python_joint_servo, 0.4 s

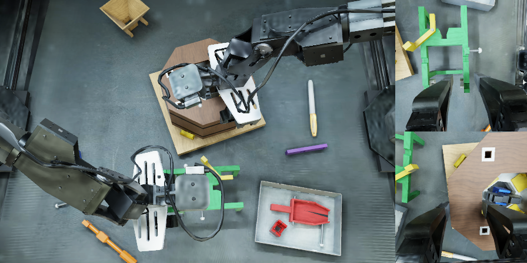R joints -5 7 15 8 53 -26, 13 -45 112, -8 25 -97, 95 31 0, 47. L joints -27 13 15 22 40 -46, -169 33 93, 4 -46 -89, -100 -8 0, 32. Camera -247 -8 722, 33 1 -94, 0 -100 0
right.servo_j([-0.095, 0.121, 0.265, 0.133, 0.925, -0.447])
right.gripper.move(0.047)
left.servo_j([-0.471, 0.230, 0.260, 0.386, 0.697, -0.812])
left.gripper.move(0.032)

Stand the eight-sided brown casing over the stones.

right.servo_j([-0.090, 0.125, 0.277, 0.131, 0.918, -0.452])
right.gripper.move(0.003)
left.servo_j([-0.476, 0.225, 0.241, 0.390, 0.700, -0.813])
